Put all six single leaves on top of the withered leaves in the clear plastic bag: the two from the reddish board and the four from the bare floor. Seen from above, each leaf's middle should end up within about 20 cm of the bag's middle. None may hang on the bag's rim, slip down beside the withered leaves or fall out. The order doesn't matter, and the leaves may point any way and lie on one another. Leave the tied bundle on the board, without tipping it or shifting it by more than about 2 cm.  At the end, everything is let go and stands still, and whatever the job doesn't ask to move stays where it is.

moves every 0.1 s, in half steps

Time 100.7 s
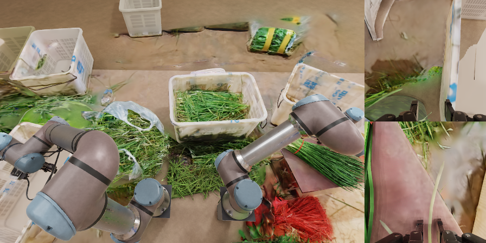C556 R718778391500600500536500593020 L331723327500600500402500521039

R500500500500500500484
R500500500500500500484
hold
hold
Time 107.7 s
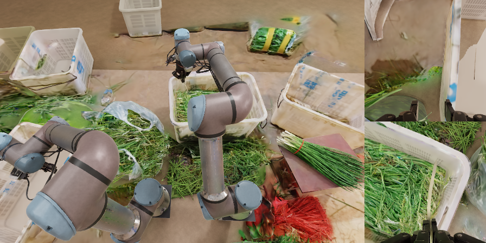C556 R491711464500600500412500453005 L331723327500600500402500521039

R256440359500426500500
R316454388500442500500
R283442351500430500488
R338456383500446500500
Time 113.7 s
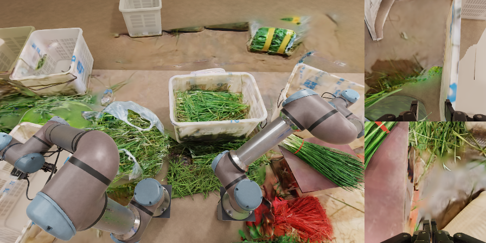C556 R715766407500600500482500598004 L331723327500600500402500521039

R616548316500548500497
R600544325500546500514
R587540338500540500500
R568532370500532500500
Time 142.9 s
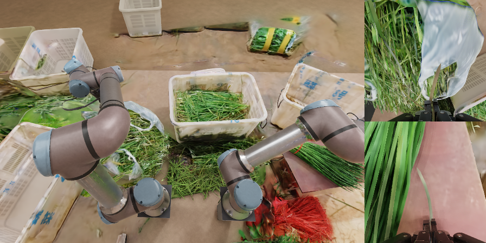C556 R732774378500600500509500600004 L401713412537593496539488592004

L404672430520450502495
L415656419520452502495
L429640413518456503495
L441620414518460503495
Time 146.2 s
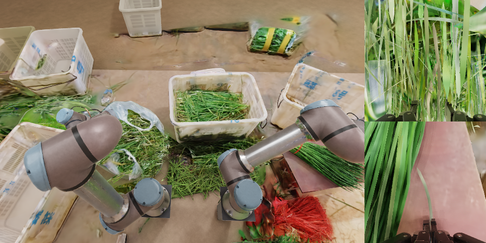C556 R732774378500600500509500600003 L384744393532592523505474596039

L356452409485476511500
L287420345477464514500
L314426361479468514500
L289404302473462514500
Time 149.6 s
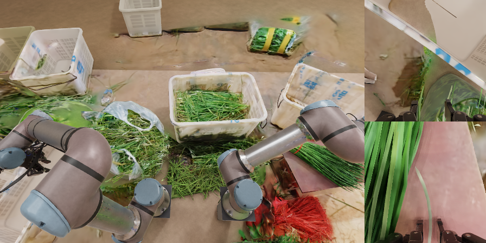C556 R732776378500600500509500600020 L332715330517598505469500595039

R500508502
R500508502
R500506500
R500506500
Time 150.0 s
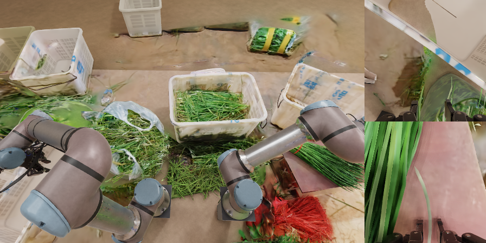C556 R732777378500600500509500600020 L332715330517598505469500595039

R500506500
R500506500
R500506500
R500506500
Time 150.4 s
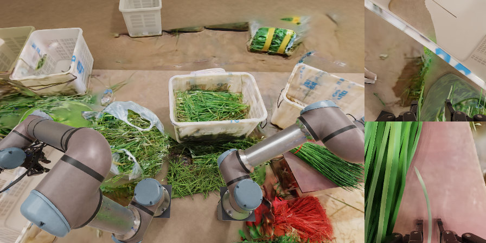C556 R732778378500600500509500600020 L332715330517598505469500595039

hold
hold
hold
hold
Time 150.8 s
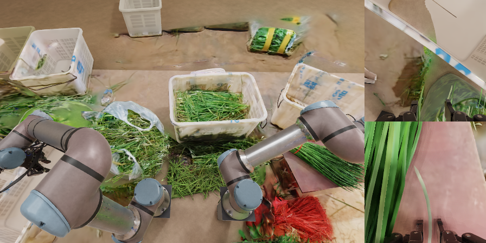C556 R732778378500600500509500600020 L332715330517598505469500595039

hold
hold
R500496500
hold
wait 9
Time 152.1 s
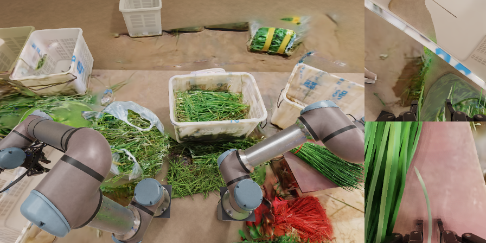C556 R732778378500600500509500600020 L332715330517598505469500595039

R500502500500500500483
R500502500500500500483
R500502500500500500483
hold
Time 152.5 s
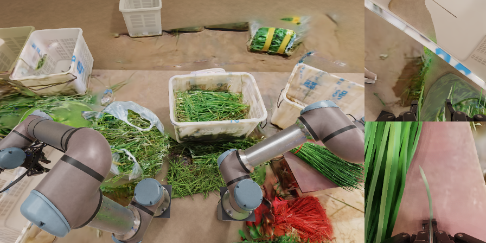C556 R732778378500600500509500600004 L332715330517598505469500595039

hold
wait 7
R500490504
R501478508
R501466512
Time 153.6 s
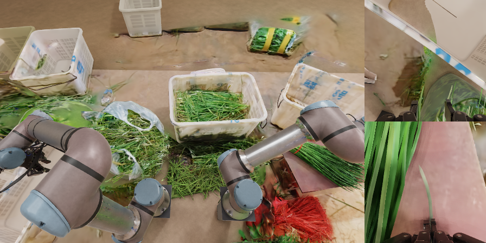C556 R732777379500600500509500600003 L332715330517598505469500595039

R501456514
R503448516
R503446516
R503458514
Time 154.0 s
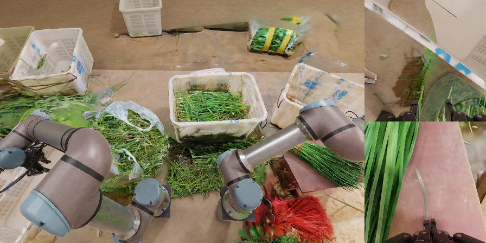C556 R732773380500600500509500600003 L332715330517598505469500595039

R503468510
R502478506
R502486504
R502488502
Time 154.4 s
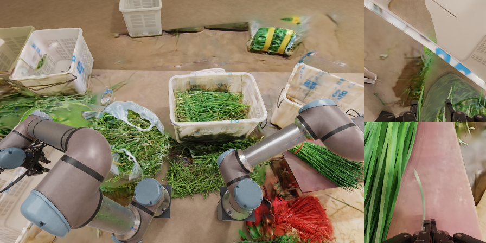C556 R732770381500600500509500600003 L332715330517598505469500595039

R500492502
R500494500
hold
hold
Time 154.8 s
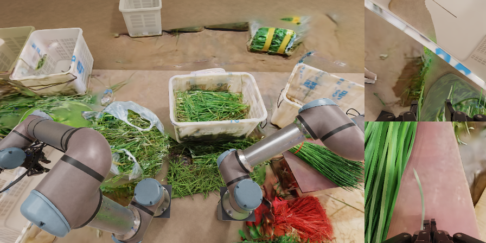C556 R732769381500600500509500600003 L332715330517598505469500595040

hold
R498504500
R498504500
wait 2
R500510496500502500517
R499514492500504500517
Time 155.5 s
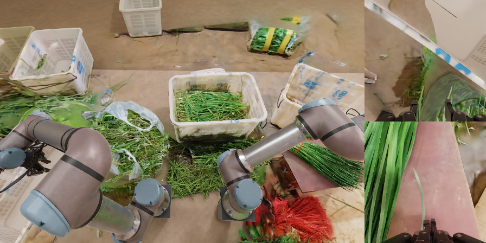C556 R732769381500600500509500600003 L332715330517598505469500595040

R499520488500506500517
R499522484500506500517
R501522484500506500500
R501520484500506500500
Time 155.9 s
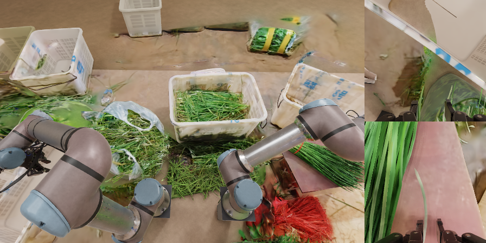C556 R732771380500600500511500599020 L332715330517598505469500595040

R501516488
R501516490
R500516494
R500516496
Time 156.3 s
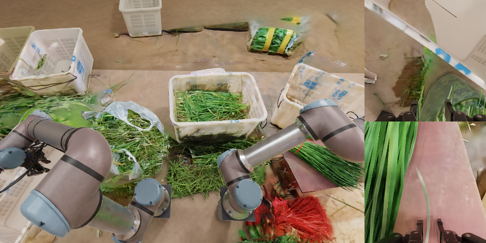C556 R732773379500600500513500599020 L332715330517598505469500595040

R500516496
R500516498
R502514498
R502514498
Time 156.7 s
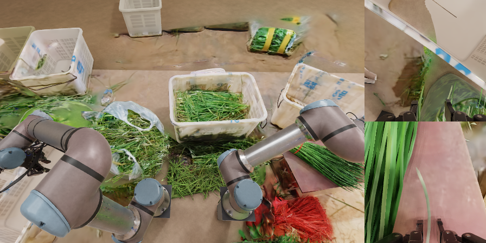C556 R732775379500600500513500599020 L332715330517598505469500595040

R502512498
R502510498
R502508498
R502508498
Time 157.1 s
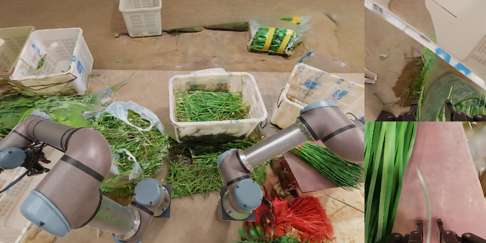C556 R732776379500600500513500599020 L332715330517598505469500595040

R502508498
R500508498
R500508498
R500506500
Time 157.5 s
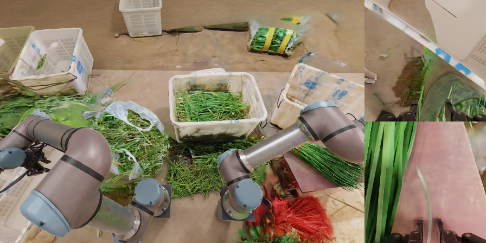C556 R732777379500600500513500599020 L332715330517598505469500595040

R500506500
R500506500
hold
hold
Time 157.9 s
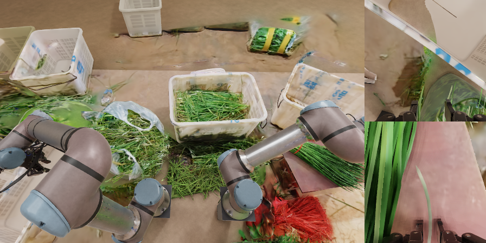C556 R732778379500600500513500599020 L332715330517598505469500595040

R500502500
hold
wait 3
R500498500500500500483
R500498500500500500483
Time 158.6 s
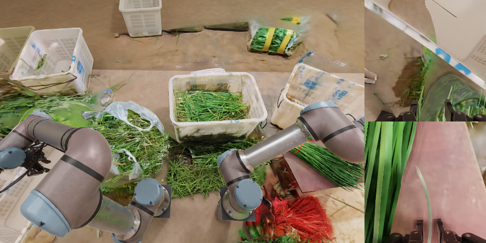C556 R732778379500600500513500599020 L332715330517598505469500595040

R500498500500500500483
hold
hold
hold
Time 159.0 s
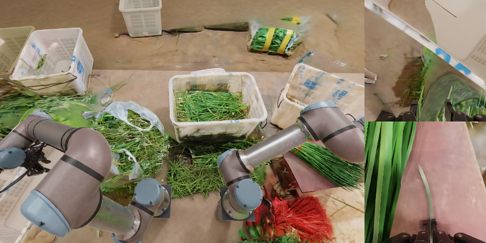C556 R732778379500600500513500599005 L332715330517598505469500595040

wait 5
R500488504
R501478508
R501468512
R503460516
R501456518
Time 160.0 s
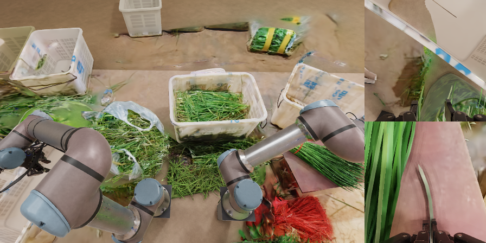C556 R732775380500600500513500599005 L332715330517598505469500595040

R501454518
R501464514
R501476510
R500486506
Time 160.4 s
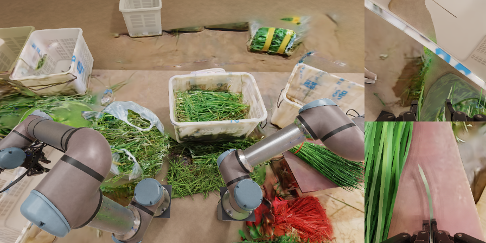C556 R732770381500600500513500599005 L332715330517598505469500595040

R500494504
hold
hold
hold
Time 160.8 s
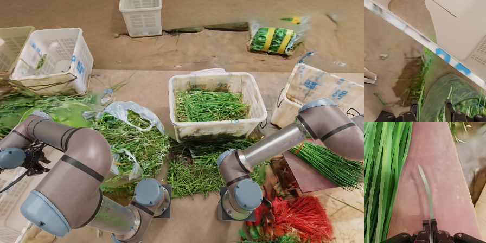C556 R732769382500600500513500599005 L332715330517598505469500595040

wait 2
R497500508500498500496
R483494534500492500496
R460486573500480500496
R430472624500468500496
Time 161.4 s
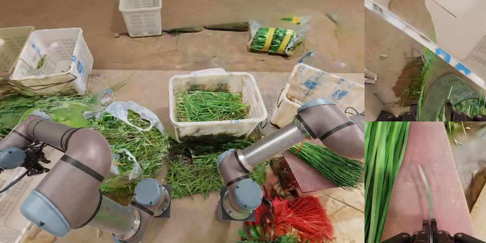C556 R730769385500600500510500600005 L332715330517598505469500595040

R394458675500452500496
R353444723500438500496
R376452683500448500496
R340444710500438500496
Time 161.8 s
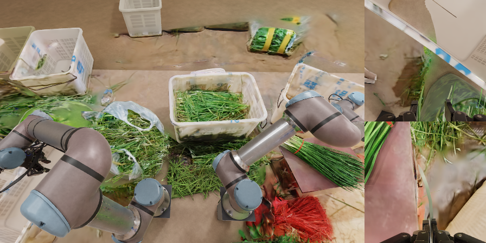C556 R716764408500600500488500599005 L332715330517598505469500595040

R376456655500454500496
R327444691500440500496
R363456646500454500496
R302442687500438500496
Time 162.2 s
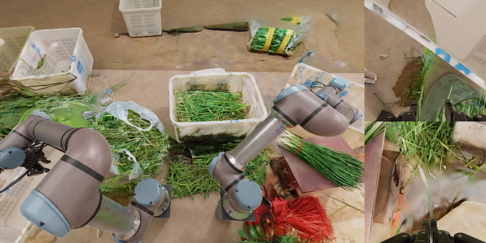C556 R698758429500600500467500594005 L332715330517598505469500595040

R341454643500450500496
R272438683500432500496
R319450639500446500496
R241434671500428500496
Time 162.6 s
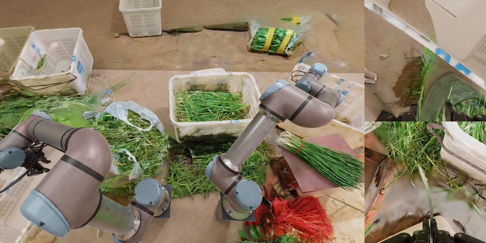C556 R675751449500600500445500583005 L332715330517598505469500595040

R294448629500444500496
R211430654500426500496
R273444615500442500496
R187428630500422500496
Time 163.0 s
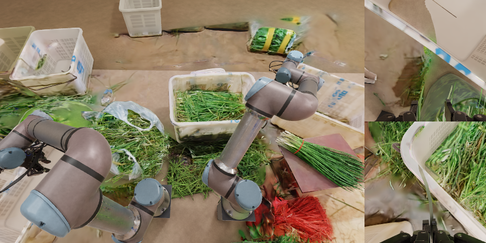C556 R645744467500600500424500565005 L332715330517598505469500595040

R255442594500440500496
R315458565500454500496
R241442569500438500496
R295454551500450500496
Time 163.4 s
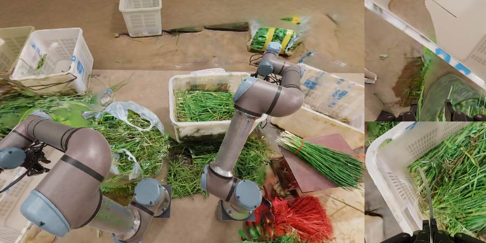C556 R617738477500600500411500545005 L332715330517598505469500595040

R185430556500426500496
R246444541500440500496
R307456526500454500496
R230442516500438500496
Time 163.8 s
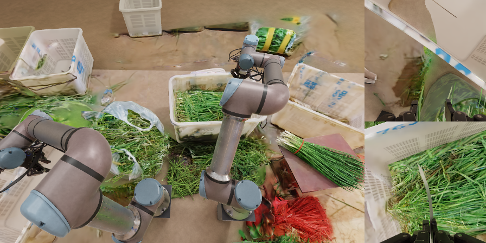C556 R586731483500600500402500521005 L332715330517598505469500595040

R288454507500450498496
R180430490500426498496
R246444486500440498496
R163426457500420500496
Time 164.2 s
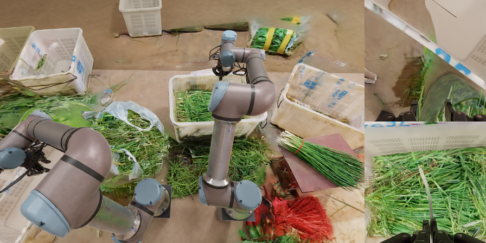C556 R554725483500600500400500496005 L332715330517598505469500595040

R240442459500438500496
R307456465500454500496
R248444434500440500496
R305456446500454500496
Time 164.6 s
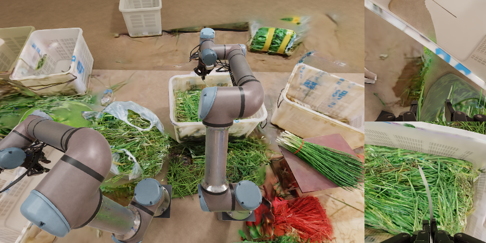C556 R524718478500600500404500471005 L332715330517598505469500595040

R219436402500430500496
R279448418500444500496
R219432372500428500496
R287448397500444500496
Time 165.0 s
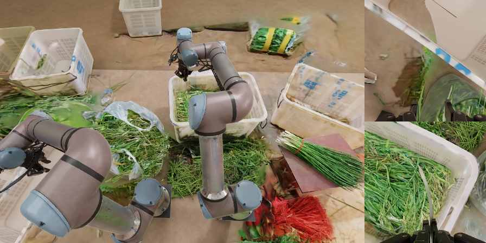C556 R494711467500600500415500448005 L332715330517598505469500595040

R243436354500430500496
R308450383500446500496
R273440344500434500496
R330454377500450500496
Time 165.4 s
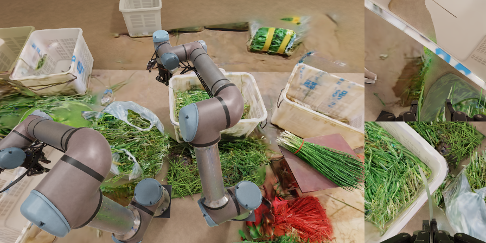C556 R467705452500600500431500428005 L332715330517598505469500595040

R302444339500440500496
R292438312500434500496
R335450345500446500496
R333448327500442500496
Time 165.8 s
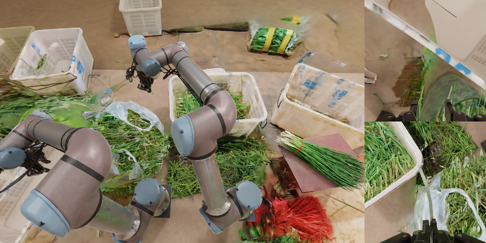C556 R444698432500600500451500413005 L332715330517598505469500595040

R350450328500444500496
R360452327500446500496
R381456345500452500496
R412466379500464498496
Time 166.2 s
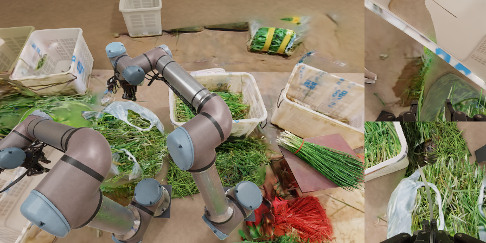C556 R427693412500600500471500404005 L332715330517598505469500595040

R445478420500476498496
R470486452500486500496
R486492475500494500496
R493496489
